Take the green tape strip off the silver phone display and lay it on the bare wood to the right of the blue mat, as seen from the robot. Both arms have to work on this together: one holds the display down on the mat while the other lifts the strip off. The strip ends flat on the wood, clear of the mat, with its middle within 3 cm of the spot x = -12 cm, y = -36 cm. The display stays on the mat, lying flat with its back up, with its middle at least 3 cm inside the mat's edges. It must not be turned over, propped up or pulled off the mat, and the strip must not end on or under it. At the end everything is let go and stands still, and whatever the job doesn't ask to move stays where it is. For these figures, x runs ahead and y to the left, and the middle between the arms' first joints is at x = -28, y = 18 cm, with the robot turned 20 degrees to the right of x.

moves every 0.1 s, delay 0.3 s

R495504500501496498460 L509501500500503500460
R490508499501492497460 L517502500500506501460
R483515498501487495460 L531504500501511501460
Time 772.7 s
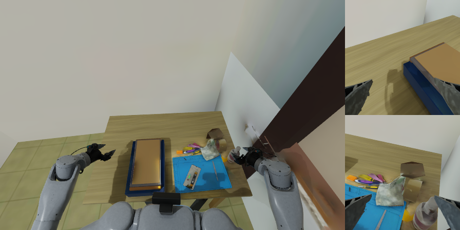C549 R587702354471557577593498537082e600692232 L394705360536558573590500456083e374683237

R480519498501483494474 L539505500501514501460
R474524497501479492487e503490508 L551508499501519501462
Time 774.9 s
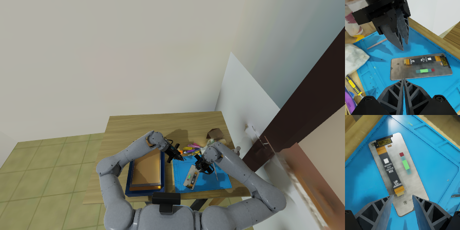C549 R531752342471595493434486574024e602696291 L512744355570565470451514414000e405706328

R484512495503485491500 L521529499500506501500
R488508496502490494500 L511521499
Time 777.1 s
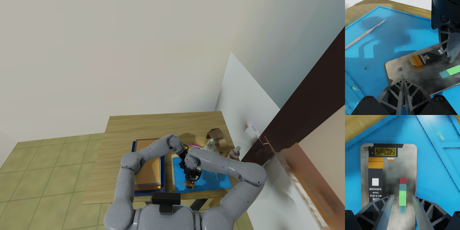C549 R519767336494599489410500545023e590686310 L529766353560566456432514428000e430709335

L498505500
L498505500
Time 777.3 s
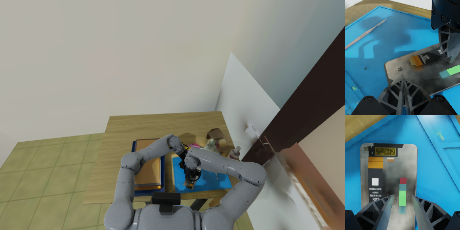C549 R519767336495599489410500544023e590685311 L529766353560566456432514428000e430709335

L498504500
L498504500
R501502499 L498504500
R501502499 L498504500
R501502499 L498504500
R501502499500501500493 L498505500
R501502499500501500493 L498505500
R502502499499500500487 L498505500
R502502498499500500490e499496500 L498504500
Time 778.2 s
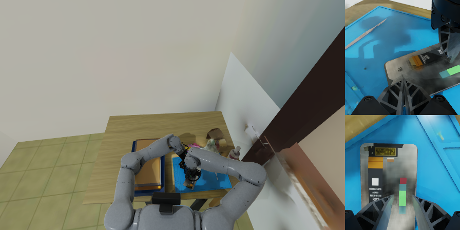C549 R519767337494599489410500545022e590685311 L529766353560566456432514428000e430709335

R502502498499500499495e499496500 L498504500
R503502498 L498504500
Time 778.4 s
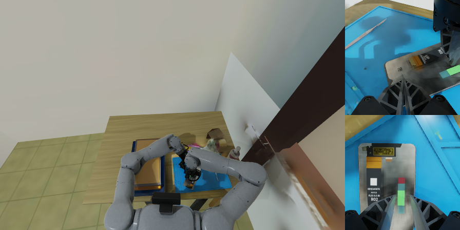C549 R519767337494599490411499545015e590685310 L529766353560566456432514428000e430709335

R502502498 L498504500
R502502498 L498504500
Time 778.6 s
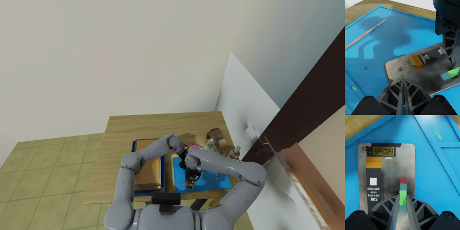C549 R519767337493599489411499545008e590685310 L529766353560566456432514428000e430709335

R502499498 L498505500
R502496498 L498505500
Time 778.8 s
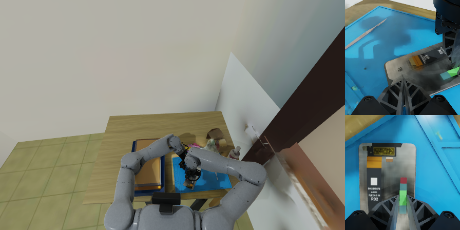C549 R519767337494599489410499545008e590684311 L529766353560566456432514428000e430709335

R501490499 L498504500
R500486500e500484497 L498504500
R500484501e499481497 L498504500
